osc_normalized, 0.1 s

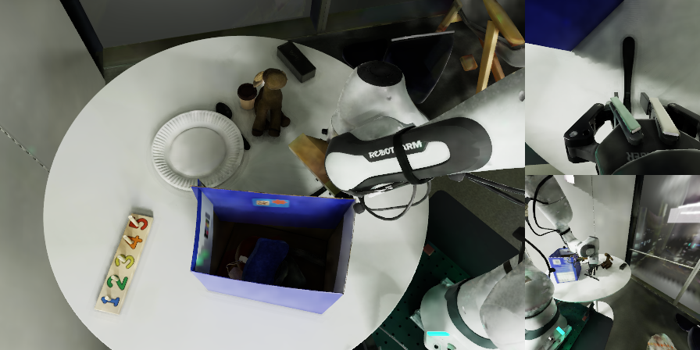R 388 25 24, -1 12 -99, 100 -7 -2, 42. Camera 210 384 805, 34 -30 -89, -66 -76 1

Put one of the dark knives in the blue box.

[0.000, 0.002, -0.011, 0.000, 0.000, 0.000, 0.04]
